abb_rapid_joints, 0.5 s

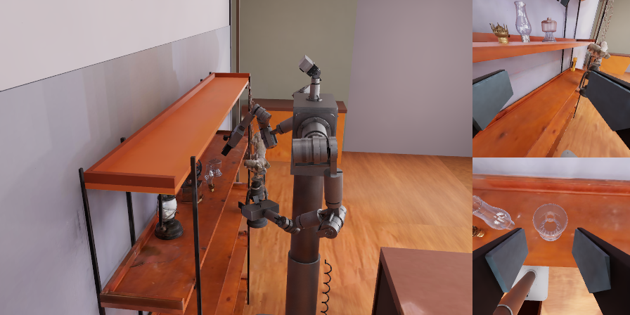R joints 147 -75 30 119 30 -114 -111, 433 -283 137, 56 1 -83, 4 -100 1, 48. L joints 96 101 110 59 -119 -35 -38, 280 -30 -33, 62 -78 -10, -78 -62 0, 82. Camera 81 1767 860, 13 -93 -34, -99 -14 0
T_ROB_R: MoveAbsJ [146.5,-75.5,30.0,119.3,30.0,-114.5,-111.2], vmax, fine, tool0;
T_ROB_R: g_MoveTo 47.7;
T_ROB_L: MoveAbsJ [95.9,100.9,110.2,59.1,-119.4,-34.9,-37.9], vmax, fine, tool0;
T_ROB_L: g_MoveTo 82.0;

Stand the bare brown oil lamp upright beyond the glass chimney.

Stop;
